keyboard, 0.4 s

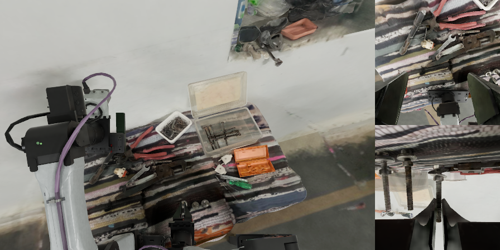R -26 801 75, -1 72 70, -100 -1 0, 7. L -236 567 224, -1 87 48, 100 2 -2, 87. Camera 875, -1 90 44, 100 1 0

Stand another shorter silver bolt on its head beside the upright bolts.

R> d1 f12 i1 x7
